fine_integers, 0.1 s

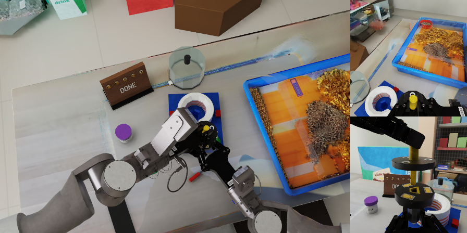R 374 -120 146, 95 30 1, 30 -95 0, 20. L 371 -119 266, 28 -86 -42, -95 -30 -1, 13. Camera 160 26 985, 34 -11 -93, -31 -95 0
37424,-12001,14557,-20429,-3143,-20625,1991,37116,-11919,26634,17884,-13217,11469,1272

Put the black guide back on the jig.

37422,-11998,14557,-20430,-3159,-20618,0,37150,-12018,26592,17785,-13297,11528,0
